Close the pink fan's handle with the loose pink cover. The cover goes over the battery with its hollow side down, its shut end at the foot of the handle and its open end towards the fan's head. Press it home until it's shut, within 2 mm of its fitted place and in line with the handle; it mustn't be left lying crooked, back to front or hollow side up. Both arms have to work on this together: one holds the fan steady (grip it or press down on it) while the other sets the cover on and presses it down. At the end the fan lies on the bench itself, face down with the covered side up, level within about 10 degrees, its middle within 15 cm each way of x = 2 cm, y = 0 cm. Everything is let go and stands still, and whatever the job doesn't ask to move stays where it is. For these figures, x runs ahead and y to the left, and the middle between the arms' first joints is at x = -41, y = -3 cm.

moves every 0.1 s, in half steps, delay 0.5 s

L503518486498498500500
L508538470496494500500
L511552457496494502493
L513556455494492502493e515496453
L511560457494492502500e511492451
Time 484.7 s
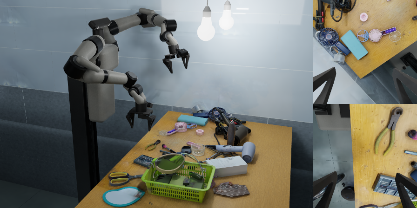C520 R481679648498600500594502466089e415591614 L531622715524597489412516455089e480559783

L511548453494494500500
L514540441492494497500
L513554455496492500500
L509566460496492504491e519512447
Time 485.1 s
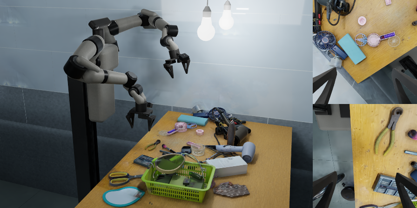C520 R481679648498600500594502466089e415591614 L532628710524596488413516453086e483560780

L511558453494492502491e516510445
L509552450494494500495
L509550448494494500496
L509560452494492502495
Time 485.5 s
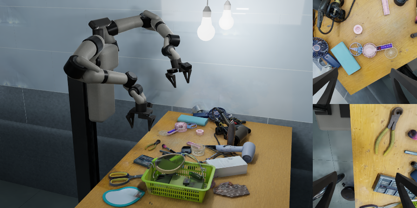C520 R481679648498600500594502466089e415591614 L535638701525596485416514448082e486560771

L511562459496492502500
L509558454494494502495
L511558453494492502495
L509560456496492502500e510534444
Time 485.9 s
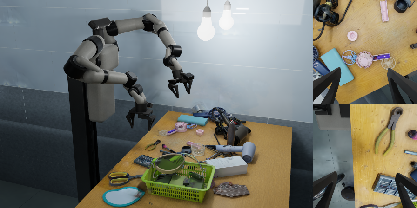C520 R481679648498600500594502466089e415591614 L537651692525595483419511443072e490563759

L507560454496492500495e510536444
L505558448494492502495
L505560452494492504500
L507562456494492502495
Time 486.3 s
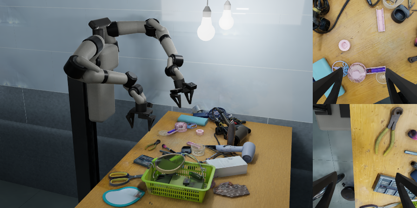C520 R481679648498600500594502466089e415591614 L539663683525595480421508439065e494569750

L509558452494492500495
L505554454496494502500
L500540474498494502500
L499532478496496502495
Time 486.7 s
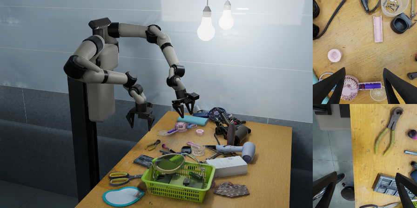C520 R481679648498600500594502466089e415591614 L541674674525594478424506435059e496577740

L507528478496496500495
L507528478496494500500
L501526480
L501520480
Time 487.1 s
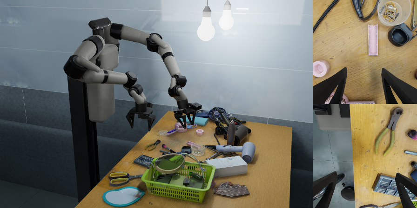C520 R481679648498600500594502466089e415591614 L542684666526594476427503432054e497587732

L503516486
L501514488498496502500
L501514486
L501514488
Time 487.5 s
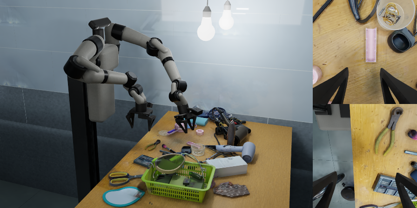C520 R481679648498600500594502466089e415591614 L543690663526593476429502430049e497592729

L499514488496498502500
L497508492
L500504496
L502502496
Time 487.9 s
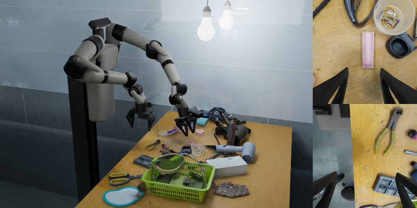C520 R481679648498600500594502466089e415591614 L544692660527593475430502429049e497595726

L500502496
hold
hold
hold
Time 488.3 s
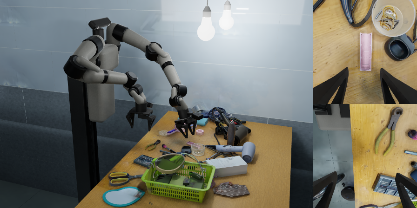C520 R481679648498600500594502466089e415591614 L544694659527593475430501429049e496597725

hold
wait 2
L500514498500500500495
L500526496500502500495
L496532496502502500495
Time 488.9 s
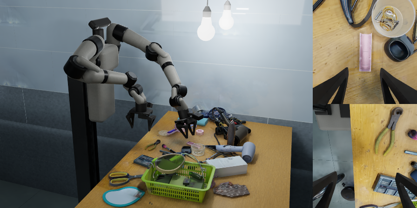C520 R481679648498600500594502466089e415591614 L544694659526593474430500428049e496598725

L494526496
L494522500
L496518502
L498516502
L498516500
L498512500
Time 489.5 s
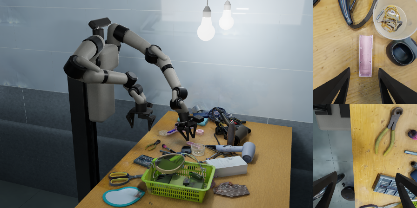C520 R481679648498600500594502466089e415591614 L545698658527593474430500428043e496601723

L498510500
L498508500
L498506502500502500495
L498504502500502500495
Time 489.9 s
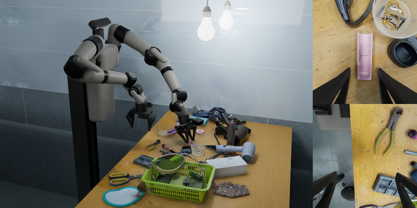C520 R481679648498600500594502466089e415591614 L544701658527593474430500428043e495603722

L500502502500500500494
L500502502502500500494
L498502502502500500494
L500502502500500500494
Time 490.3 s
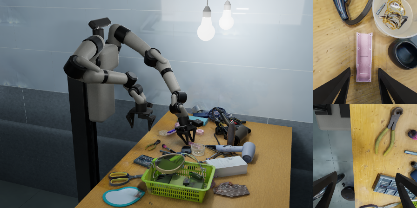C520 R481679648498600500594502466089e415591614 L544703658526593474430500429042e495604721

L498500500500502500494
L498500500502502500494
L496500500500502500494
L498500500500500500494
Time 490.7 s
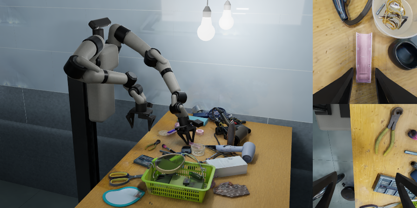C520 R481679648498600500594502466089e415591614 L544703658527593474430500428033e495605721

L498500500500500500494
L502500502500500500495
L502498502500500498495
L502500500500500500507
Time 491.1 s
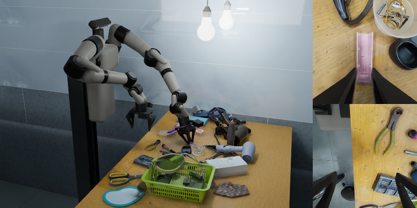C520 R481679648498600500594502466089e415591614 L544703658526593474430500429024e495605721

hold
hold
hold
hold
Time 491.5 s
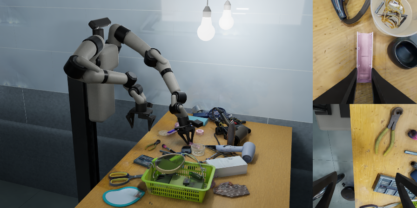C520 R481679648498600500594502466089e415591614 L544703658526593474429500429022e495605721

R508498499508504499500 L500480500500500500490
R516496499516506497500 L500460500
R529492490526512496500 L502442498490502501490
R529494488532516496500 L510432501482502501490
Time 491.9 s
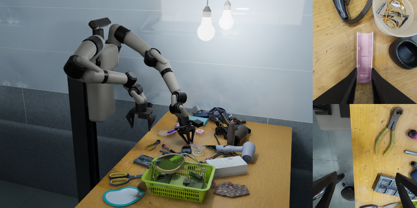C520 R481679648498600500594502466089e415591614 L544703658527593474430500429022e495605722

R533494484534518496493e490484501 L512444505474502502490
R529496490536518496493e496488502 L512456501472502502490
R537488486532518494493 L506466500472502504490
R543484489533516492500 L504468496470504504490
R535492488534516496495 L504468496470504504490
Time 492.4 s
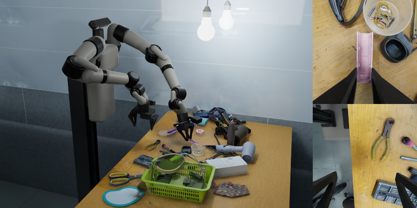C520 R485678649500599516592506462089e413591613 L542697657524592470428496431021e496599725

R531494492536516496500 L506472498472504504490
R532490494538516496495 L504472498472504504490e511508551
R530492494538516496500 L504474496472504504490e511514551
R532492494536514496495 L500482502470504506490
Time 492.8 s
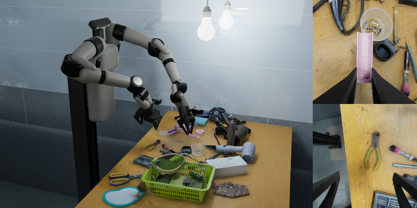C520 R491676648505593537588513455081e411590613 L543690657521586454427482434021e499593734

R534490498536514496500 L498490506472506506490
R536488498538514494495 L498482500472506506490
R536488498538514494500 L500478496472504506490
R534492496538514496495 L498478496472504506490
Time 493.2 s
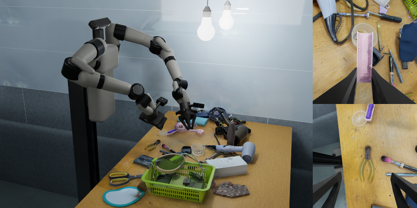C520 R499673646515578561582524448074e412593612 L544682655516573434425465444021e501592744

R534490496538514496500 L498480498472504504490
R536488496536516494495 L498480500470504504490
R536488496536516494500 L496480498470506506490
R536488496538514494500 L496482498472506506490
